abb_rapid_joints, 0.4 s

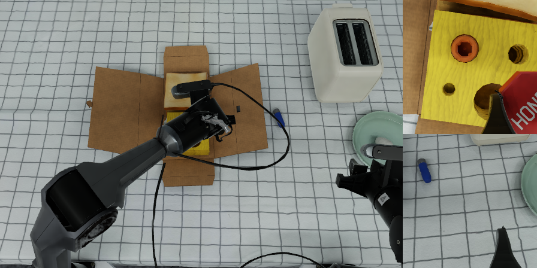R joints -7 40 -34 3 43 -1, 216 -317 191, 71 -6 -71, -9 -100 0, 36. L joints -48 114 -93 19 64 -66, 341 15 100, 32 7 -94, 18 -98 -1, 43. Camera -2 7 857, 39 1 -92, 1 -100 0
T_ROB_R: MoveAbsJ [-6.8,39.7,-33.9,2.5,42.7,-1.3], vmax, fine, tool0;
T_ROB_R: g_MoveTo 35.6;
T_ROB_L: MoveAbsJ [-47.6,113.8,-93.1,18.9,63.8,-66.4], vmax, fine, tool0;
T_ROB_L: g_MoveTo 43.3;

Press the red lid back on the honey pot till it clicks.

T_ROB_R: g_MoveTo 36.3;
T_ROB_L: MoveAbsJ [-39.3,113.5,-89.1,19.9,60.6,-69.4], vmax, fine, tool0;
T_ROB_L: g_MoveTo 0.0;
